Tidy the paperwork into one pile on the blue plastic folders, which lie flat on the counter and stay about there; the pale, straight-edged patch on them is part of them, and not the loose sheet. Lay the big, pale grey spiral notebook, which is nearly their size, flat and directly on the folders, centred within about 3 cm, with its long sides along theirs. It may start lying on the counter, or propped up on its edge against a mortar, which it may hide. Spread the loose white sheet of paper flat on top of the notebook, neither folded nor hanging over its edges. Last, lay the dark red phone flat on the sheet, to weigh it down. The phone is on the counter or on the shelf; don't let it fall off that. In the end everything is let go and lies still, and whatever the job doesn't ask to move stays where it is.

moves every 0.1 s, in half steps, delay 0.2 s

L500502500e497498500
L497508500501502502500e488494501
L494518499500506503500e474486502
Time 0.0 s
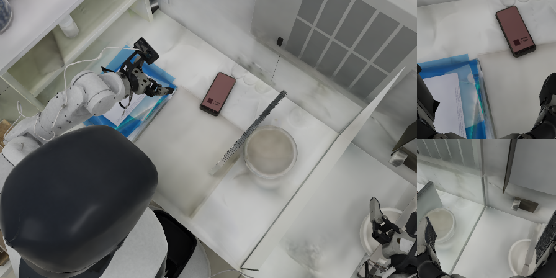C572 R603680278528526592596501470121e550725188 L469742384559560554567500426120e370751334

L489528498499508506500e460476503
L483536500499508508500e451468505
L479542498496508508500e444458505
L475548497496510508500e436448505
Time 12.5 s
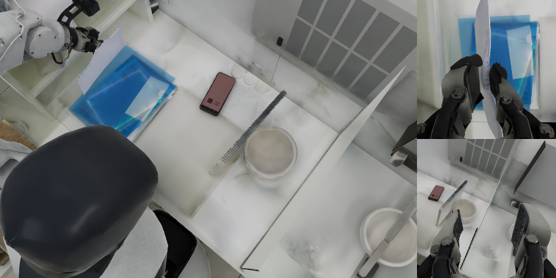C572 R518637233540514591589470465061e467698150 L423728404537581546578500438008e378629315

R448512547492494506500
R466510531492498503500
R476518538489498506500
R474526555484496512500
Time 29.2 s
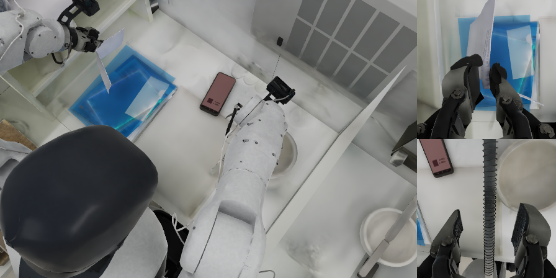C572 R538737342511593536574517435061e509641254 L423728404537581546578500438008e378629315

R503528508
R498522504498500501491
R500522503500500500491e516512505
R497524502500500500495e516512505
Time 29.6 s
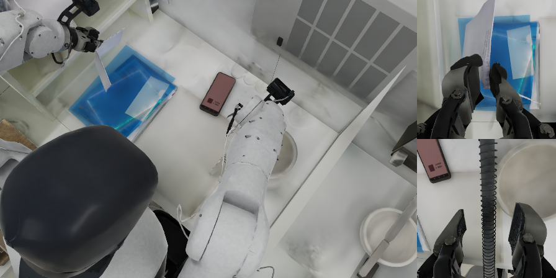C572 R540743345511593536573517434053e511645258 L423728404537581546578500438008e378629315

R494522499
R496520498
R497512500
R496512501498498501495
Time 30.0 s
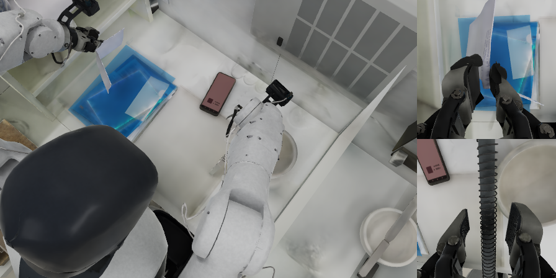C572 R540747346512593536573517434045e513646259 L423728404537581546578500438008e378629315

R496514501500498500495
R496516501
R496512498
R496508498498500501460
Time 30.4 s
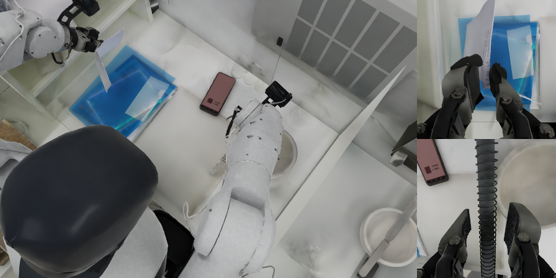C572 R540749346511593536573517434041e514647260 L423728404537581546578500438008e378629315

R497504500498500501460
R497502500500500500474
R497502500499500498486
R499502498499498498486
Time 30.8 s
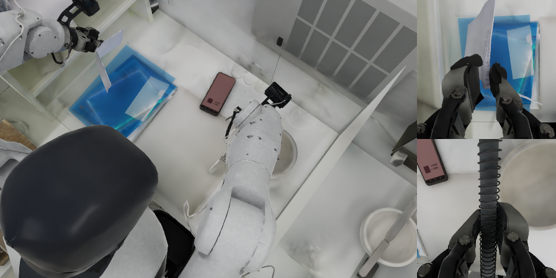C572 R539751346511593536573517434015e514648260 L423728404537581546578500438008e378629315

R499502498500498500486e509502498
Re510502497
hold
hold
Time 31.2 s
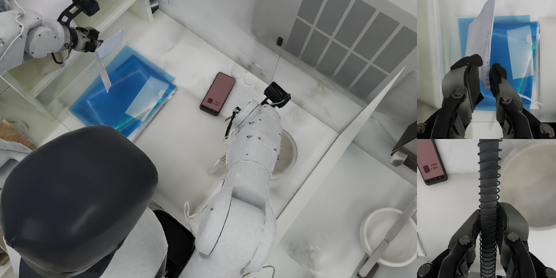C572 R539751346511593536573517434015e514648260 L423728404537581546578500438008e378629315

hold
hold
hold
hold
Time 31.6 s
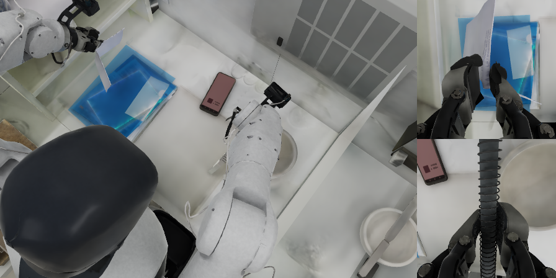C572 R539751346511593536573517434015e515648260 L423728404537581546578500438008e378629315

hold
hold
R487480510 L494494495
R476460518 L486488488
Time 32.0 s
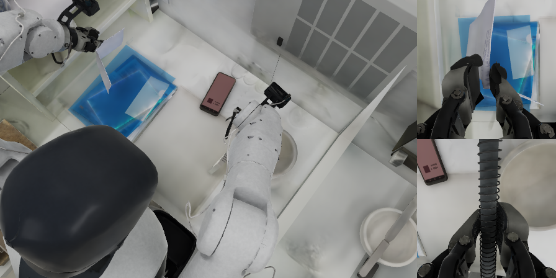C572 R539751346511593536573517434015e515648260 L423728404537581546578500438008e378629315

R465446534 L482486483
R465438547506498498490 L483486480
R457452553507496500490 L485486484
R450466553506494501490e494508515 L486488485
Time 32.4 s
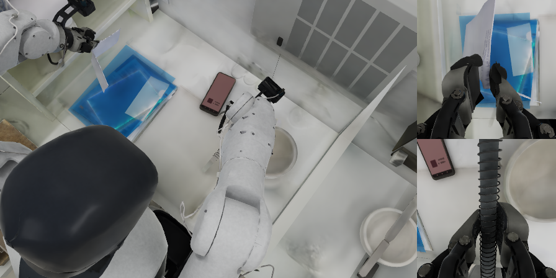C572 R533746348510594534573516434015e512647261 L420726402537581546578500438008e377629312

R450476550504494499490e499514516 L488492487
R446484551506496501490 L488492487
R443488551506496501490 L488492487
R443490548506496501490 L489490488497500500494
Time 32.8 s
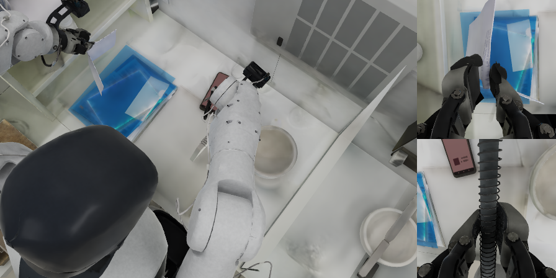C572 R524742356508593535575518436015e510648263 L418724400537581547578500438008e376628308

R444492545509498506490e506518515 L489490488
R443494543512500509490e517520512 L488488491
R440494540511500512490 L487490490
R439496539514500512490 L488492487
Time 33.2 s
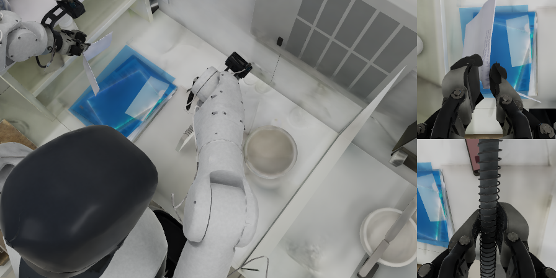C572 R510743365504592539576522438015e508652268 L416721397537581545578500438008e375628304

R439496539515500514490 L489492486
R438498534514500515490e520520510 L490492487
R437502533516500515490e527524509 L488492487
R434502532517500520490 L488490487
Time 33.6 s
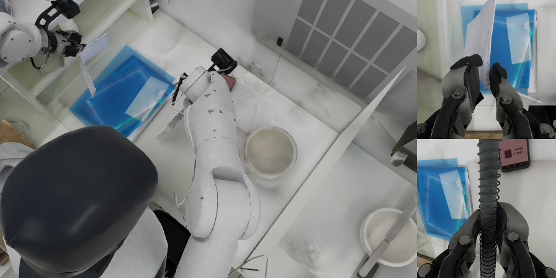C572 R497744371496589546573534440015e510656271 L414719395537581546578499438008e374628300

R435504527516500518490 L489490488
R438506527516500518490 L489490488
R438508527516500518490 L488492487
R440508523515500516490e518534514 L489492488
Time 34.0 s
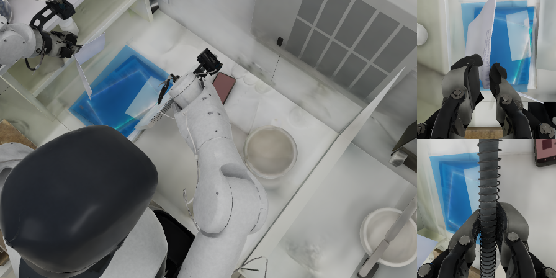C572 R486746376487583554568547444015e513660273 L412718393537581546578499438008e373628297

R462502516510498510490e517526510 L493496490
R471498515510500510490 L496500495
R473496518512502509490
R471498515509500508490
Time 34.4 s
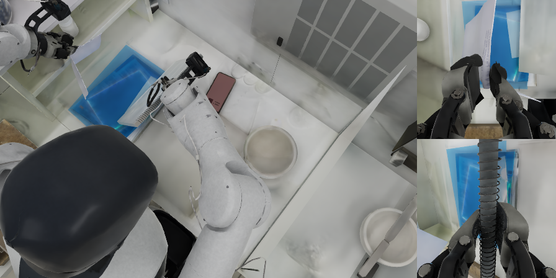C572 R474750379478577560563559449015e516666276 L410716391537581546578500438008e372628294

R475498514508500507490
R481496514508500507490e512522506
R484494512506500505490e515522504
R490492510506502505490
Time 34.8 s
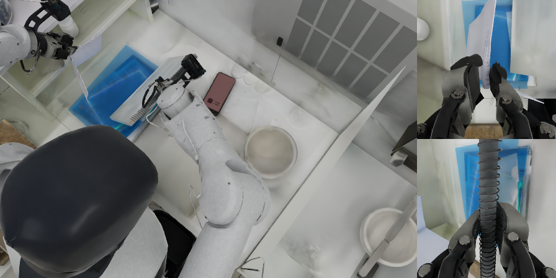C572 R469752380475573563560563451015e516669277 L410716391537581546578500438008e372628294

R491490512505502504490
R491490512505500504490
R491490514508500504490
R494490515508500504490
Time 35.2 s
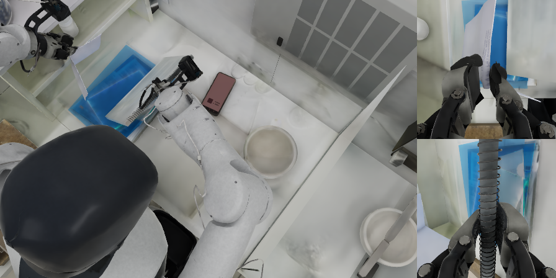C572 R466753381472571565558566452015e518673278 L410716391537581545578500438008e372628293

R496490511
R499488508e507506500
R500486510e507506500
R503486510
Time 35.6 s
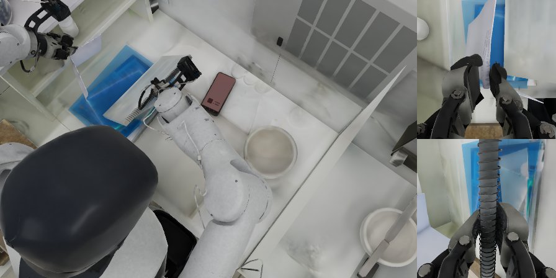C572 R464754381471569566557568453015e518674279 L410716391537581545578499438008e372628293

R504486509
R504486509
R503490508
R501494504
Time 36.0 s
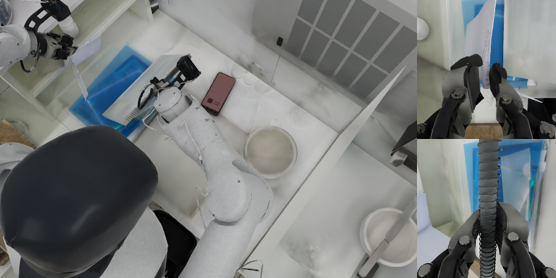C572 R464753382471569566556569454015e519675279 L410716391537581545578499438008e372628293

hold
hold
hold
hold
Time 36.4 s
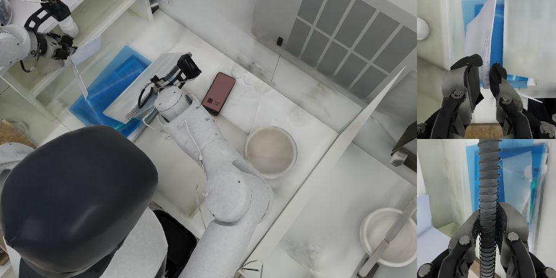C572 R465752383471568567556569454015e519675279 L410716391537581545578499438008e372628293

hold
hold
hold
hold
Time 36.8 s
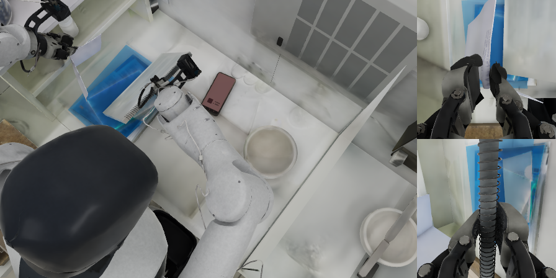C572 R464752383471568567556569454015e519675279 L410716391537581545578499438008e372628293

hold
hold
hold
hold
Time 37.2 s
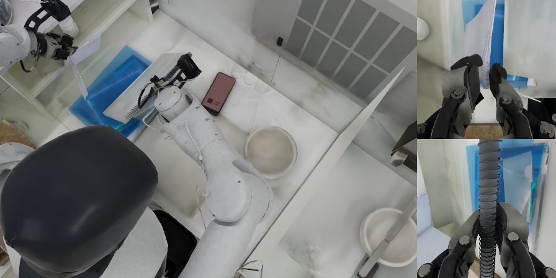C572 R464752383471568567556569454015e519675279 L410716391537581545578499438008e372628293

hold
hold
hold
hold
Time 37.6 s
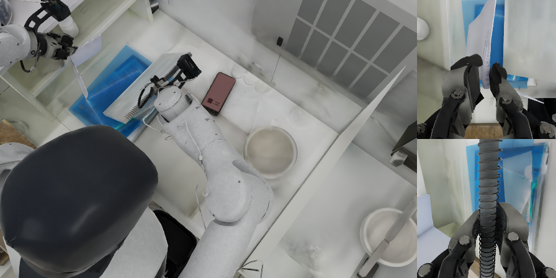C572 R464752383471568567556569454015e519675279 L410716391537581545578499438008e372628293

hold
hold
hold
hold
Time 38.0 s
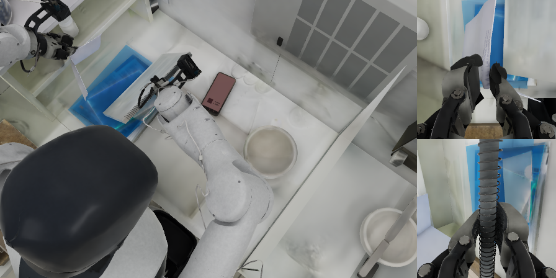C572 R464752383471568567556569454015e519675279 L410716391537581545578499438008e372628293

hold
hold
hold
hold
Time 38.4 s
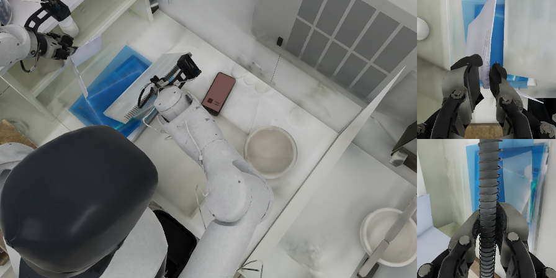C572 R464752383471568567556569454015e519675279 L410716391537581545578499438008e372628293

hold
hold
hold
hold
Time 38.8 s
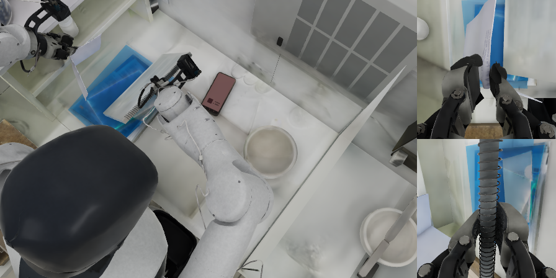C572 R464752383471568567556569454015e519675279 L410716391537581545578499438008e372628293

hold
hold
hold
hold
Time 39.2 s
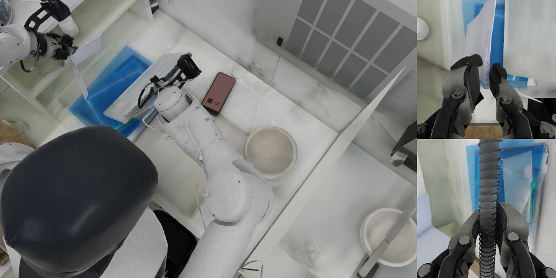C572 R464752383471568567556569454015e519675279 L410716391537581545578499438008e372628293

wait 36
R474512505505500506490
R447526510510498513490
R442528503508496514490
R445530504508496514490
R442532509512496516490
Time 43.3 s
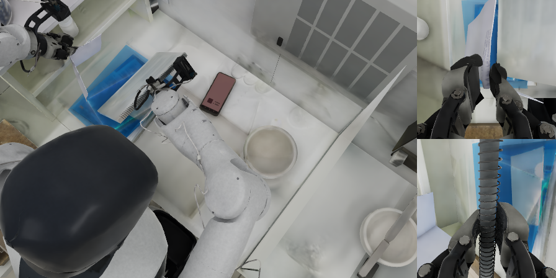C572 R460754384468564570553573457015e519678280 L410716391537581545578499438008e372628293

R450532503508496511490
R453538501507496510490
R450538507511496514490e485558516
R461532502506496511490e488544511
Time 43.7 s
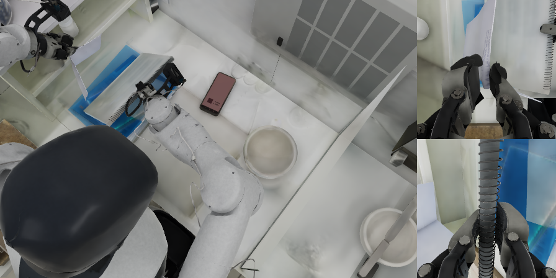C572 R448761385460555573547581465015e516687284 L410716391537581545578499438008e372628293

R476540501504498509490
R482544509508500511490
R490550500507500512490
R497544492506500511490
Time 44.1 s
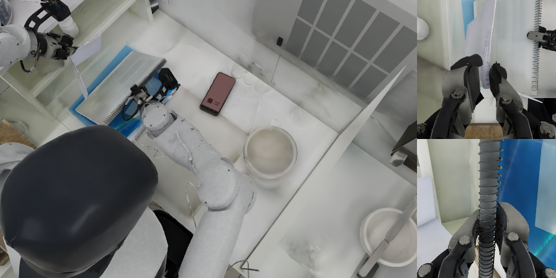C572 R442768387454547576540587471015e514696286 L410716391537581545578499438008e372628293

R503540488504500509490e494524502
R506540488506500511490e494520502
R504536489496498495528
R501532492485498484528
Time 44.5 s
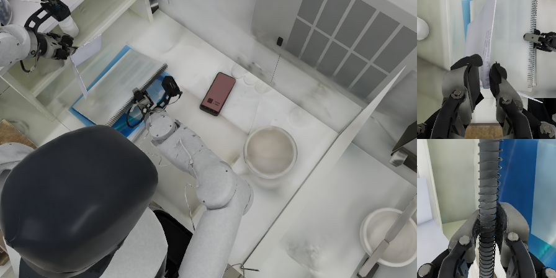C572 R442774386451537579532592476015e513703287 L410716391537581545578499438008e372628293

R495524494483498478528
R496528495483498475511
R498534497482498473500
R499536498482498473500
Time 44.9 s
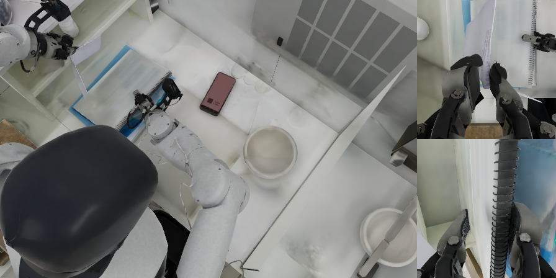C572 R443781385456550574542585467046e510702288 L410716391537581545578499438008e372628293

R510520490491498484500
R522504479
R535502473
R533502475
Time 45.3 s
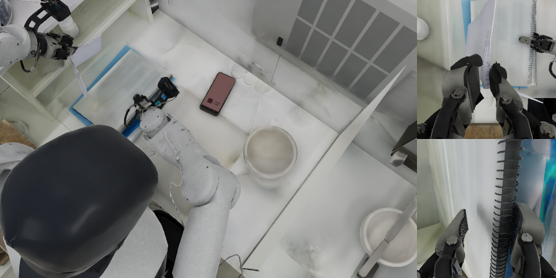C572 R445786384463562569553575460049e506699289 L410716391537581545578499438008e372628293

R526502481
R520504483
R518506484
R516506485
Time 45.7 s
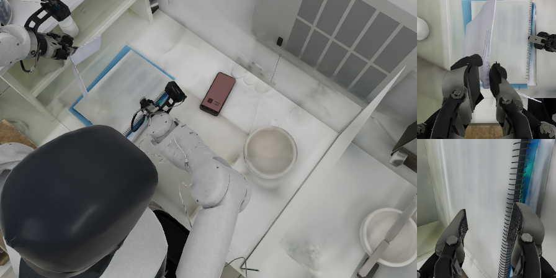C572 R450785380463562569553575461049e511696287 L410716391537581545578499438008e372628293

R513506488
R513504488
R513504488
R513504488
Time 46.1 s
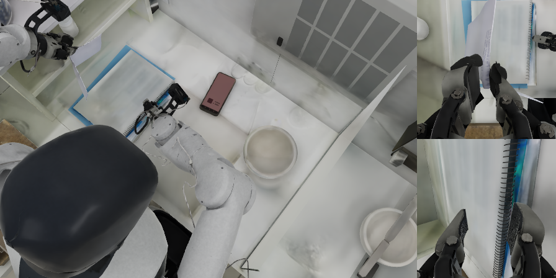C572 R453785378463562569553575461049e513695286 L410716391537581545578499438008e372628293

R507506490
R504506492
R502508493
R504506495
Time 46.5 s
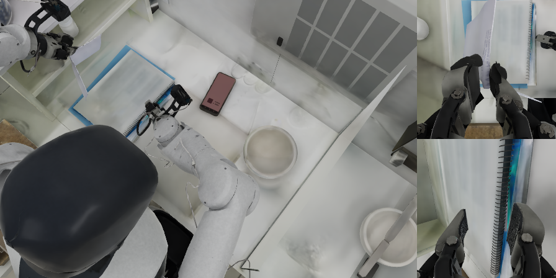C572 R455785377463562569553575461049e515693286 L410716391537581545578499438008e372628293

R502506496
R502506496
R500506497
R500504497
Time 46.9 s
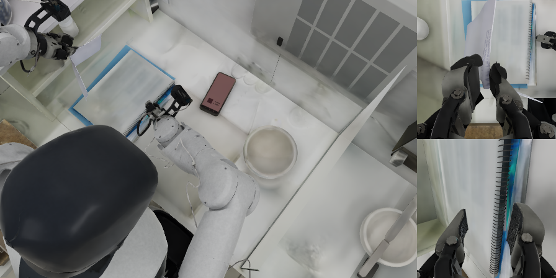C572 R455785376463562569553575461049e515693286 L410716391537581545578499438008e372628293

R498504497
R498502497
hold
hold
